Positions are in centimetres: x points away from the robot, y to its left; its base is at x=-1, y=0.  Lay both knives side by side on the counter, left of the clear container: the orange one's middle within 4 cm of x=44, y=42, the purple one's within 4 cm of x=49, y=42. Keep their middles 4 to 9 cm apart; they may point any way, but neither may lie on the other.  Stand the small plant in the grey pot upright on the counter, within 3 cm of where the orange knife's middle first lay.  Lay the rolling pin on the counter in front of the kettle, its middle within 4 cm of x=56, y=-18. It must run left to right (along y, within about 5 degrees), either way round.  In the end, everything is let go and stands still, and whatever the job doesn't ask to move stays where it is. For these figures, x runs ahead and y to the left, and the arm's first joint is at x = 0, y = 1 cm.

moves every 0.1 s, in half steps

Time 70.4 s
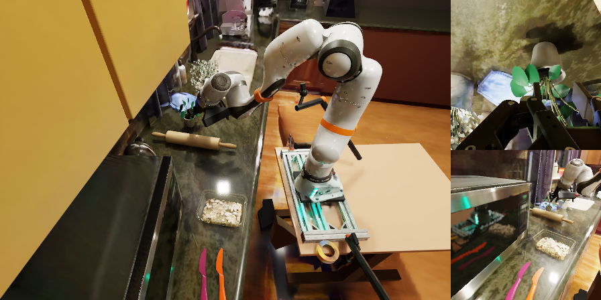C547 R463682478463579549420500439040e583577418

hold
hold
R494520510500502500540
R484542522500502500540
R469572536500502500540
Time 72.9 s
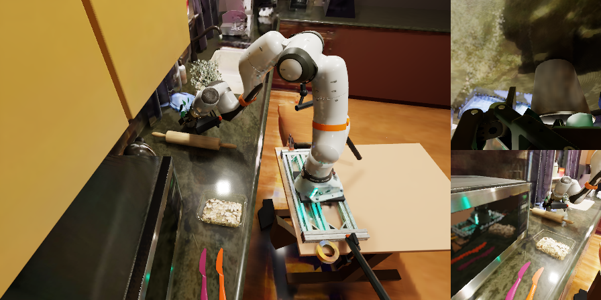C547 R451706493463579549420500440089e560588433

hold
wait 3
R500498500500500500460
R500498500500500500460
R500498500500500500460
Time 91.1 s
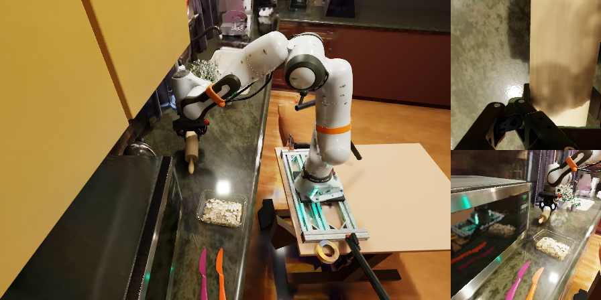C547 R459706453502600498400502493060e560586420

R498528504504510504490
R498512506504508504490
R498502504504508506490
R500502506504506506490
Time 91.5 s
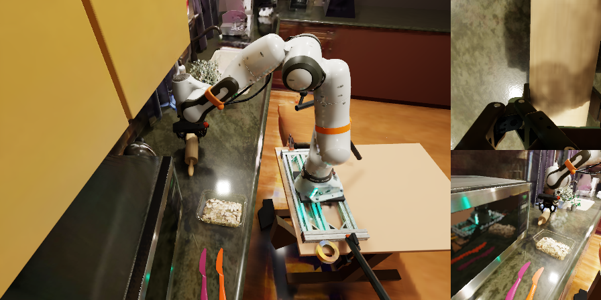C547 R459708454502600498400502494060e558587420

R500502504504506504490
R504502502502506504490
R504500500
R504498500
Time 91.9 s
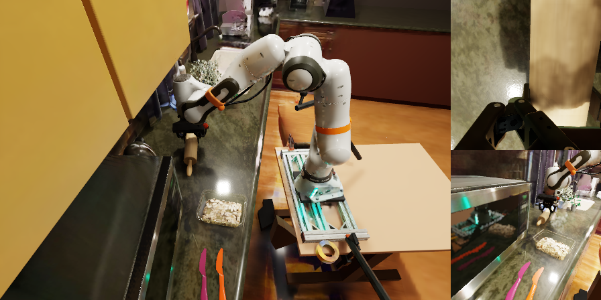C547 R458709454500600500400500496060e558587420

R506498500
R504498500
R504498500
hold
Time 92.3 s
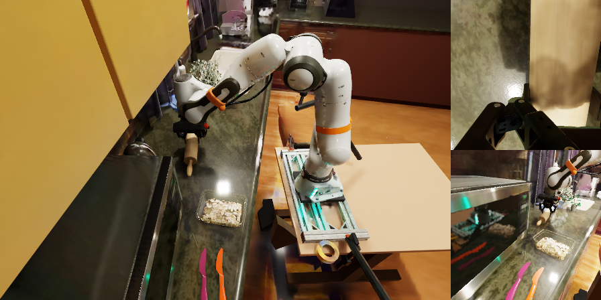C547 R459709454500600500400500497060e559587420

hold
hold
hold
hold
R500498500500498500520
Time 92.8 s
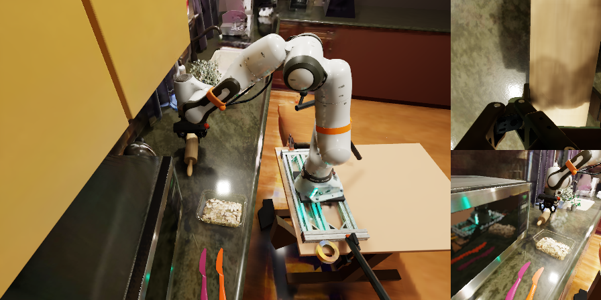C547 R459709454500600500400500497060e559586420

R500498500500498500520
R500498500500498500520
R500502498500498498513
R504488498
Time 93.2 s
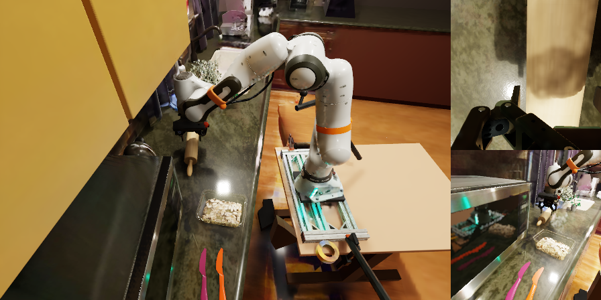C547 R458706454498600500400498497080e560586420

R506472498
R512434500
R516400502
R528382504
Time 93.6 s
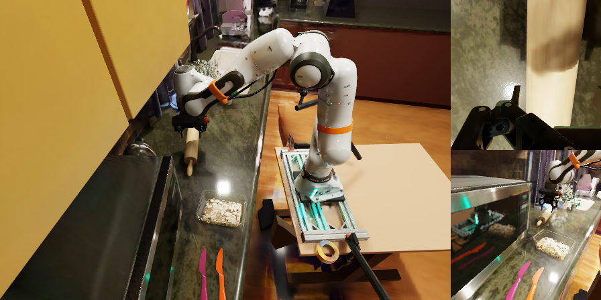C547 R459697453498600499400498497080e564583419

R538380505
R542404507504500494500
R542428509504500494500
R532464510504500494500
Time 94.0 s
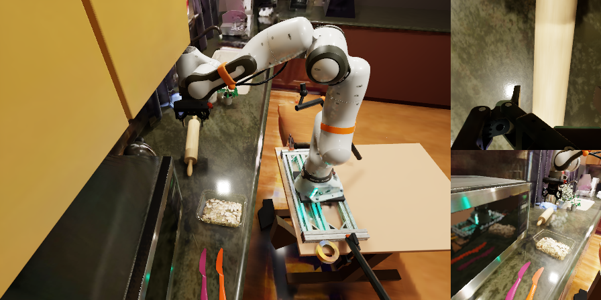C547 R463681453496600498400496497080e574580418

R524492510504500492500
R518508508504500492500
R512514510506500492500
R510512510506500492500
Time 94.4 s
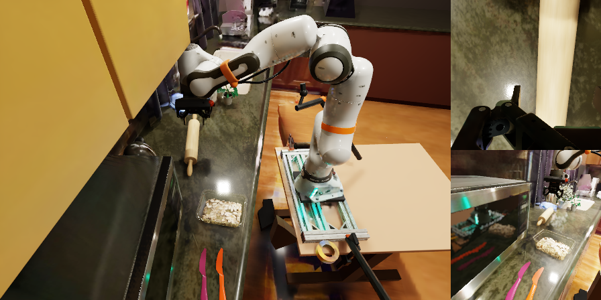C547 R464680453497600498400497497080e576579418

R508510510506500492500
R506508506504500494500
R502506504
R498506502
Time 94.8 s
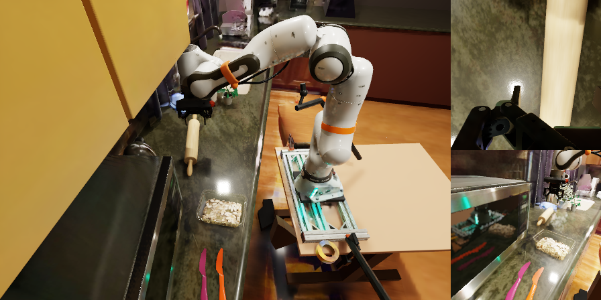C547 R466681454499600500400499496080e575579418

R496504502
R496502502
R494500502
R494496502
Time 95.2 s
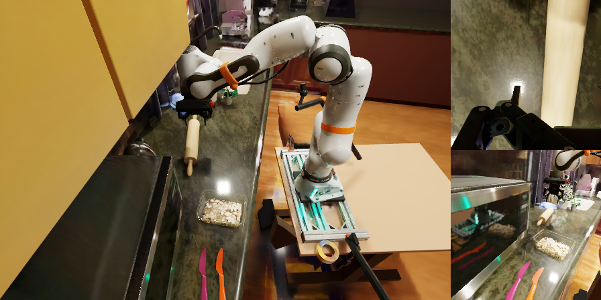C547 R466681454500600500400500496080e575579418

R494496502
R496498500
hold
hold
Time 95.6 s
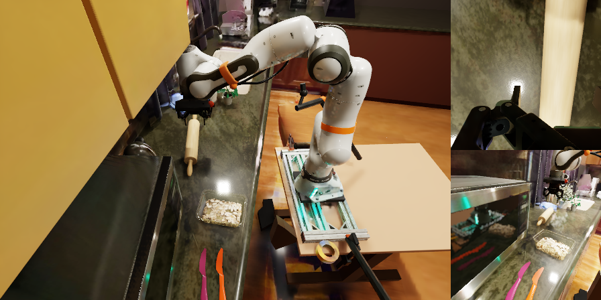C547 R465681454500600500400500496080e575579418

hold
hold
hold
hold
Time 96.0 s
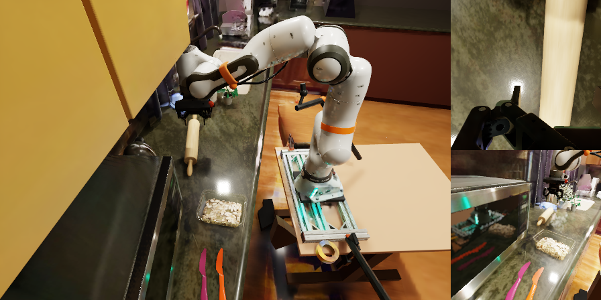C547 R465681454500600500400500496080e574579418

hold
hold
hold
hold
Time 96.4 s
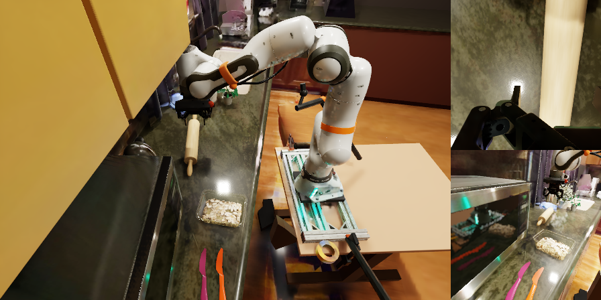C547 R465681454500600500400500496080e574579418

hold
hold
hold
hold
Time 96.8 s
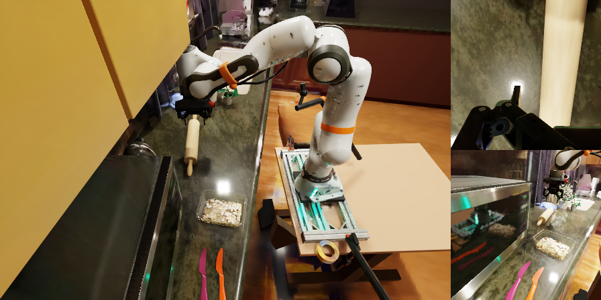C547 R465681454500600500400500496080e574579418

done
